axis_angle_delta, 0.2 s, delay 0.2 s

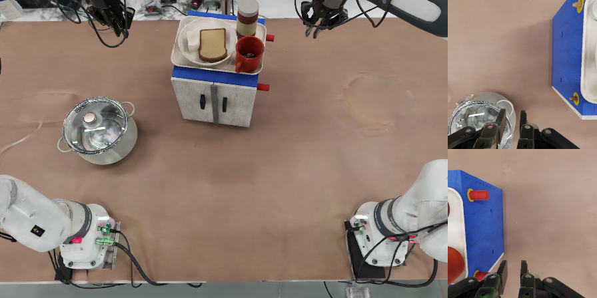R 510 -244 413, -1 11 -99, -14 -98 -11, 18. L 517 326 413, 0 -1 -100, -16 -99 0, 18. Camera -89 23 1036, 35 0 -94, -1 -100 0

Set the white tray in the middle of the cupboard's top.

right position: 0.4 0.0 0.2; rotation: -0.61 -0.66 -0.45 2.4; gripper: 1.8
left position: 0.2 0.0 -0.2; rotation: 0.23 0.68 0.69 0.2; gripper: 1.8
